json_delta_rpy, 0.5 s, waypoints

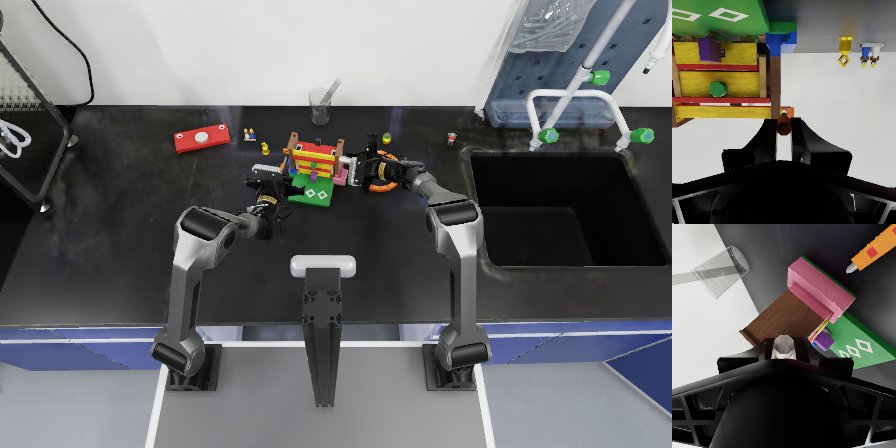R 544 -77 108, 58 67 -46, -70 13 -70, 19. L 517 115 107, 97 -19 -18, 19 98 -1, 12. Camera -199 -12 1038, 50 -2 -87, -1 -100 2

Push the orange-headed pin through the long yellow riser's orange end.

{"right": {"position": {"x": 0.4, "y": 0.0, "z": 0.5}, "rotation": {"roll": 0.0, "pitch": -0.1, "yaw": 0.0}, "grip": 0.00}, "left": {"position": {"x": 6.4, "y": -0.6, "z": 2.8}, "rotation": {"roll": 0.0, "pitch": -0.2, "yaw": 0.4}, "grip": 0.00}}
